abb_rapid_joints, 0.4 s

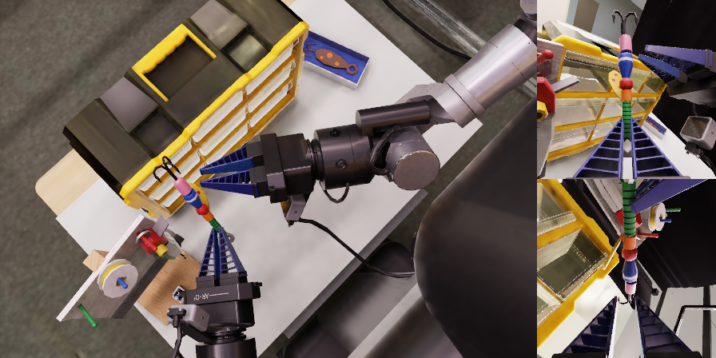R joints -39 -49 86 -108 -84 -39 84, 335 49 343, 56 83 -7, -64 48 60, 25. L joints 17 40 -39 -100 17 -35 67, 277 94 268, 79 -61 1, -56 -71 42, 11. Camera 178 82 1016, 14 -14 -98, -71 -71 0
T_ROB_R: MoveAbsJ [-38.6,-49.0,86.3,-107.5,-83.6,-39.0,83.7], vmax, fine, tool0;
T_ROB_R: g_MoveTo 24.6;
T_ROB_L: MoveAbsJ [17.0,40.2,-39.2,-99.8,16.9,-34.6,67.3], vmax, fine, tool0;
T_ROB_L: g_MoveTo 10.6;

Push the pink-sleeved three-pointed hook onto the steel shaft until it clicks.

T_ROB_R: MoveAbsJ [-28.7,-63.8,84.2,-120.8,-85.0,-48.4,81.7], vmax, fine, tool0;
T_ROB_R: g_MoveTo 24.1;
T_ROB_L: MoveAbsJ [21.5,39.8,-33.2,-98.7,3.9,-36.3,90.0], vmax, fine, tool0;
T_ROB_L: g_MoveTo 0.0;
